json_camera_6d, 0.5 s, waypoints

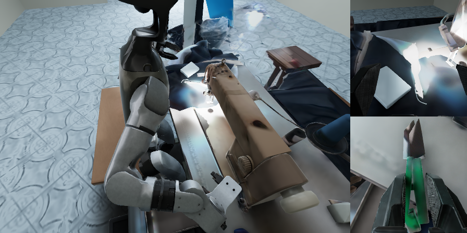R 118 262 490, 29 35 89, 67 59 -45, 20. L 9 -303 764, 96 26 9, -14 75 -65, 82. Camera 587, 0 -63 -78
{"right": {"position": [0.118, 0.262, 0.490], "rotation": [0.681, -0.730, 0.066, 0.672, 0.586, -0.454], "gripper": 0.020}, "left": {"position": [0.009, -0.303, 0.764], "rotation": [0.238, -0.610, -0.756, -0.142, 0.748, -0.648], "gripper": 0.082}}

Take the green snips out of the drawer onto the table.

{"right": {"position": [0.136, 0.272, 0.509], "rotation": [0.616, -0.782, 0.097, 0.741, 0.533, -0.408], "gripper": 0.005}, "left": {"position": [0.009, -0.303, 0.764], "rotation": [0.238, -0.610, -0.756, -0.142, 0.748, -0.648], "gripper": 0.082}}
